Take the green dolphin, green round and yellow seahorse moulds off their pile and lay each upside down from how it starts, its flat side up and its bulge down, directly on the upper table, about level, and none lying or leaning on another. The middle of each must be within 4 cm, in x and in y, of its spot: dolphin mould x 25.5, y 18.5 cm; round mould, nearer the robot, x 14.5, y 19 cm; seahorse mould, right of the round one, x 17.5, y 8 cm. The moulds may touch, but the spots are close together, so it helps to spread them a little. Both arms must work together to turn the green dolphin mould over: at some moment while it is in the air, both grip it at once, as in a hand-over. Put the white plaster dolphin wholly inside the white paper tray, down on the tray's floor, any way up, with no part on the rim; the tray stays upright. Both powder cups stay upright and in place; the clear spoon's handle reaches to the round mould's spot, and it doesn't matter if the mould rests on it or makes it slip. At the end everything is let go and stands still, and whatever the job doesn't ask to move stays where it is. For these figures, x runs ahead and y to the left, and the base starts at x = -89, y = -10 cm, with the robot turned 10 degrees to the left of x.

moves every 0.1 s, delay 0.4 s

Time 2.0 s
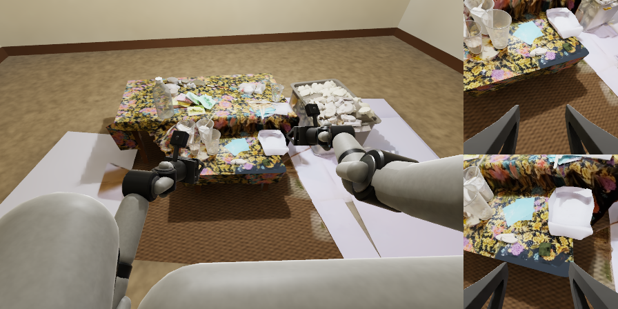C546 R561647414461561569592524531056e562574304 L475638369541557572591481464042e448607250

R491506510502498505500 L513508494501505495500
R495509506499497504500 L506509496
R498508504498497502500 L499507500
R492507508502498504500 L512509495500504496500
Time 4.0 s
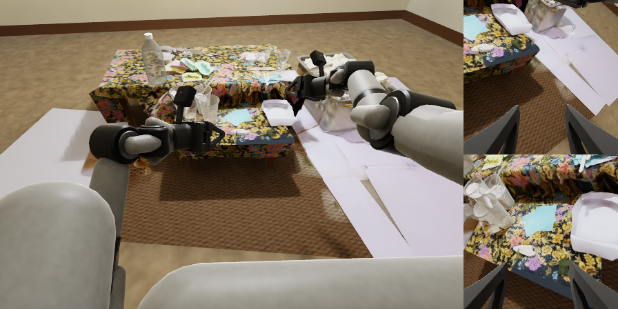C546 R553605428444554563583539540056e563550314 L493596362567543561575461446042e447602260

R498500500 L506506497e490497499
R498498501 L502505499e490497499
R499498501 L498506501
L499504501
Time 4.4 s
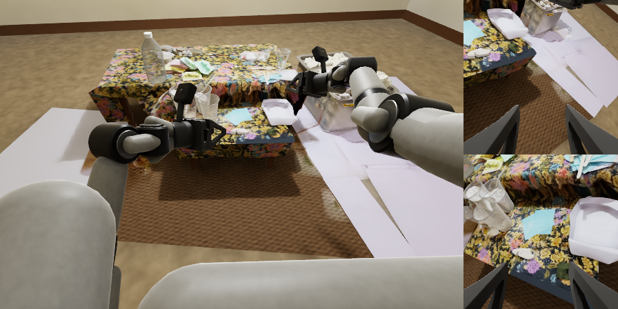C546 R553602428444553563582539541056e564550314 L494593361568541561574460445042e447600257

L499504501
L500502500
hold
hold
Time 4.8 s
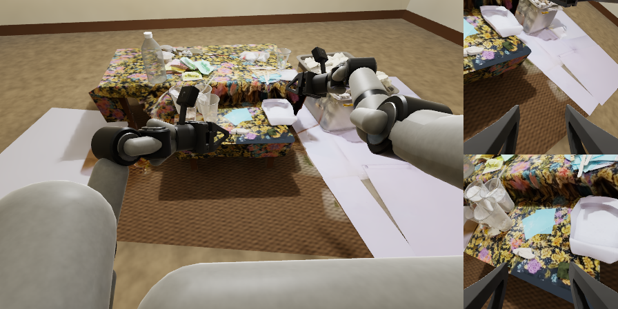C546 R553602428443553563582539541056e564551314 L496594360569540560572459444042e445599257

B505501500
B510502500
B514504500
B517505500
B518506500
B519506500
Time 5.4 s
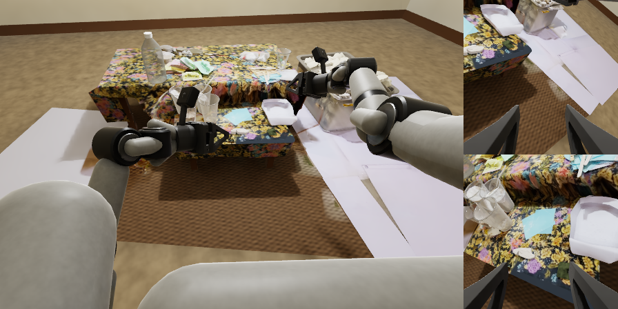C546 R553602429443553563582539541056e564551314 L496595360569541559572459444042e445599257

B519505501
B519505501
B519505500
B519506500
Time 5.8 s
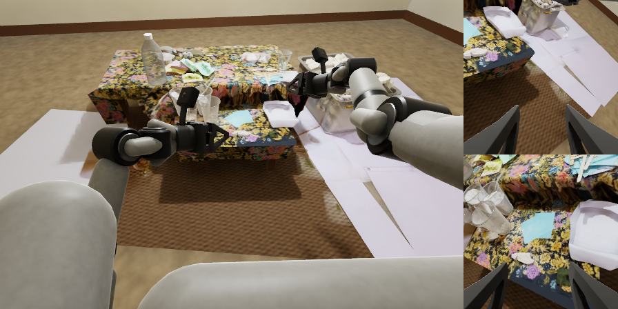C546 R552604428444553564583539540056e562553313 L494597361570541559571459443042e442601258

B518506501
B518506501
B518506500
B519505500
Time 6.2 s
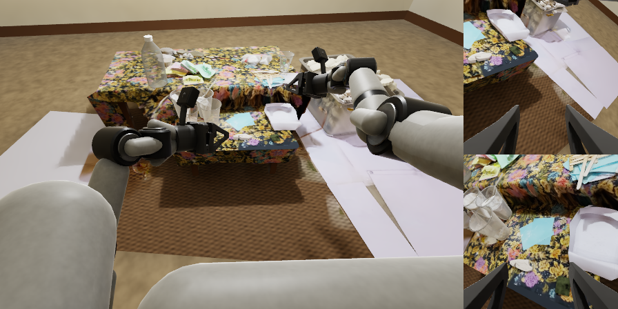C546 R549602428445553564583539540056e558551313 L491595361570541558571459443042e438599258

B519505500
B519505501
B519506501
B519506500
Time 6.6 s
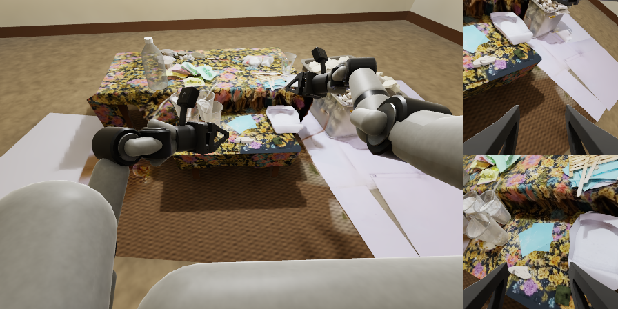C546 R553602428444553564583539540056e562552313 L495596360570541558571459443042e442600258

B518506500
B518506500
B518506501
B519505501
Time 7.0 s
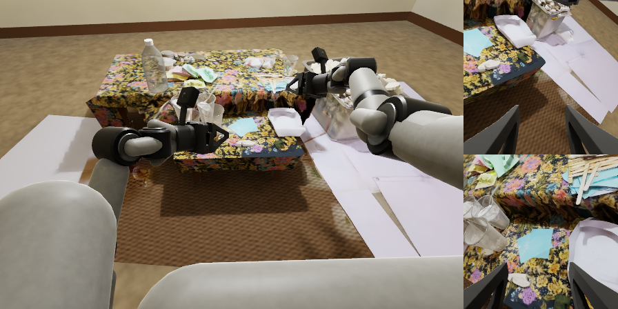C546 R554607427445553565583539539056e562556312 L495600360571541558571459443042e442604258

B519505500
B519505500
B519506501
B518506501
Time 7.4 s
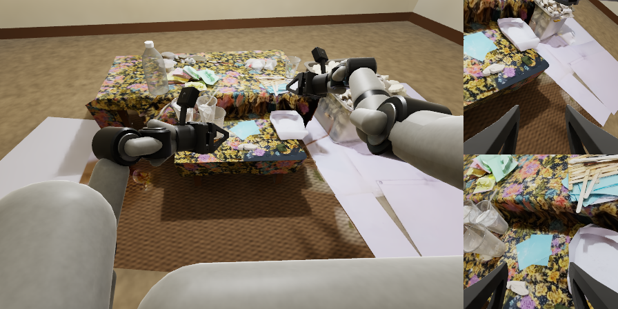C546 R548602432444553563582539541056e559551318 L491595364569541559572459444042e440599261

B518506500
B518506500
B519505501
B519505501
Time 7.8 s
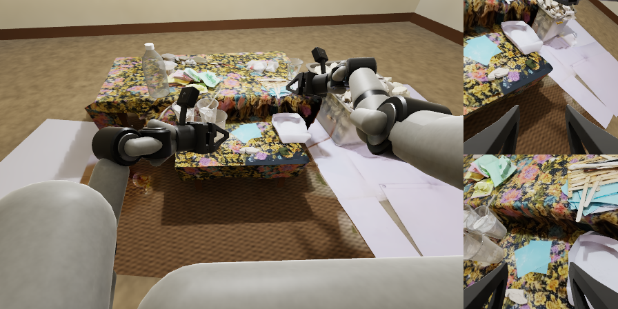C546 R551604429444553564583539541056e562553314 L494597361570541559572459444042e443602258

B519505500
B519506500
B519506501
B519506501
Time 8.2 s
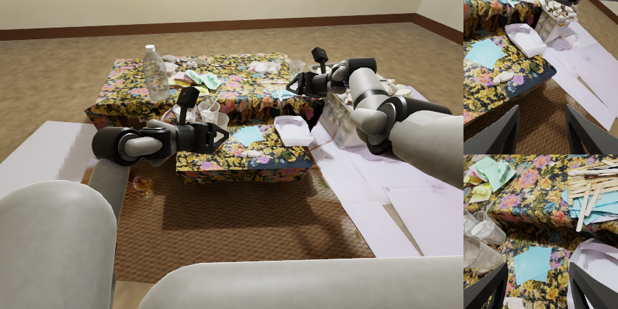C547 R551603428444553564583539540056e561553313 L494597360570541559571459443042e441601257

B518506501
B518505500
B518505500
B519505501
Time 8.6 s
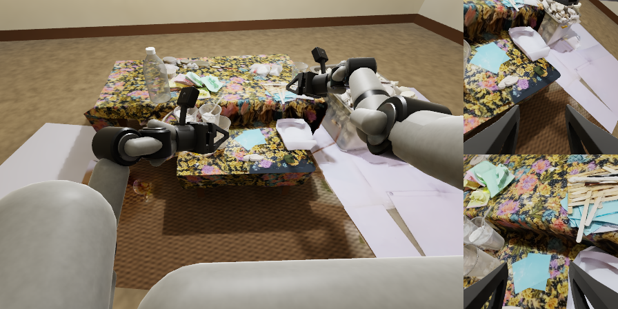C547 R555604426444553564583539540056e564554311 L497598358570541558571459443042e444602256

B519506501
B519506500
B519506500
B518506501
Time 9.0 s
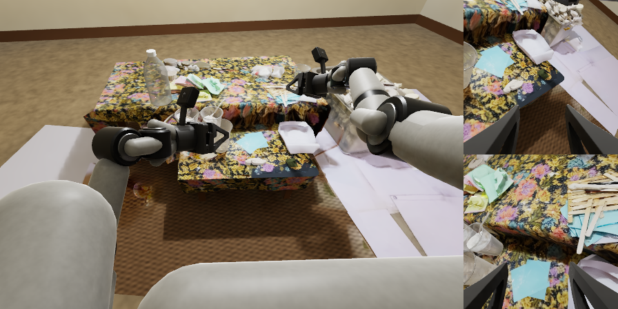C546 R554604431445553564583539540056e563553316 L496597364570541558571459443042e443601261

B518505501
B518505500
B519505500
B519506501
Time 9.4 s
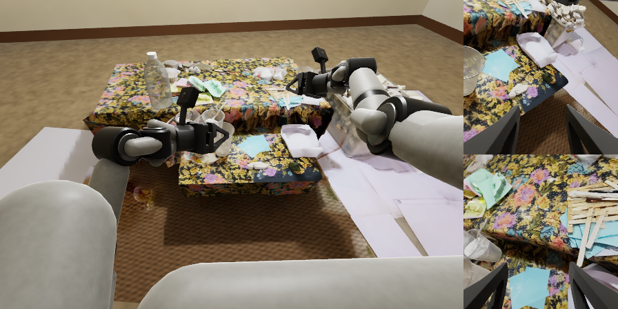C546 R552603429444553564583539540056e561552315 L494596362570541558571459443042e441601259

B519506501
B519506501
B519506501
B518505500
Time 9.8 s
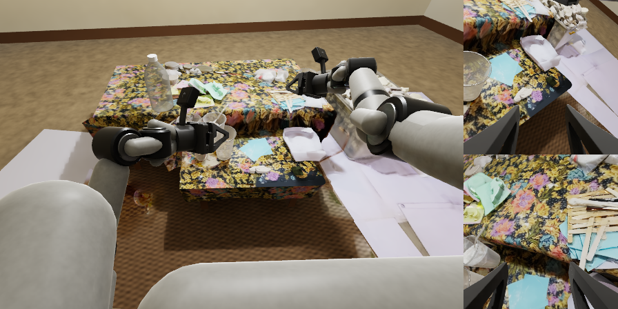C546 R552602429444553564583539540056e562552314 L494596361570541559571459443042e442600259

B518505500
B518505501
B519506501
B519506500
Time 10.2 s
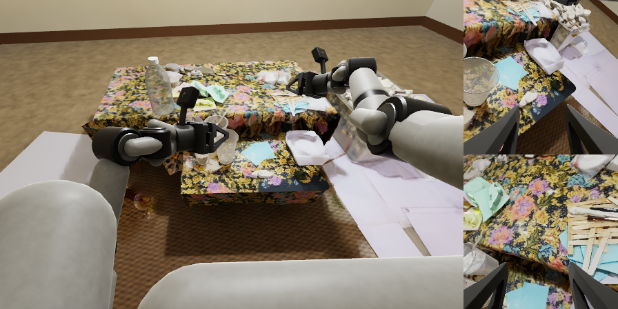C547 R550605428444553564583539541056e560555313 L492599360570541559572459444042e441603257

B519506500
B519506501
B519505501
B518505501
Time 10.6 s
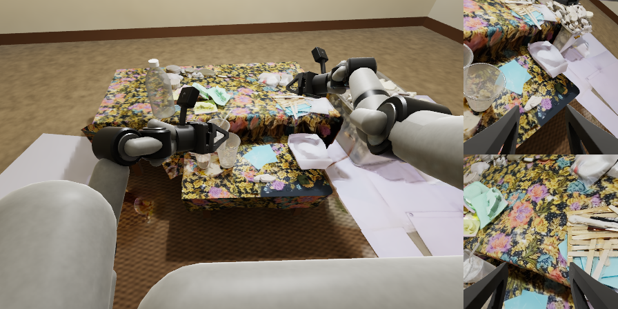C546 R552603428444553564583539540056e562552313 L495596360570541559572459444042e443601257

B518505500
B518506500
B519506500
B519506501
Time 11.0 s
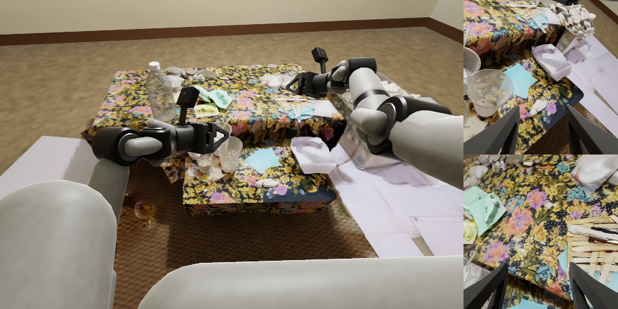C546 R555603428444553564583539541056e566552314 L498596360570541559572459444042e447601257

B519506501
B519506501
B519505501
B518505500
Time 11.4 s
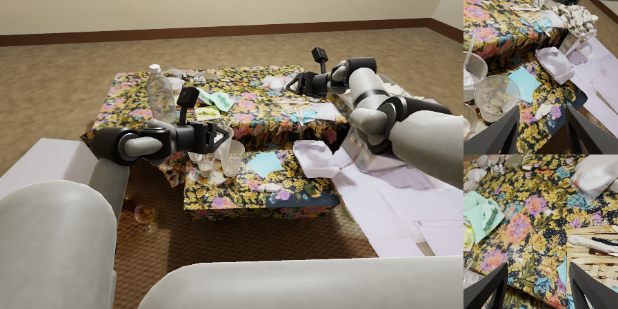C546 R550607427444553564583539540056e559557312 L492601360570541558571459443042e439605257

B518505500
B518506501
B519506501
B519506500
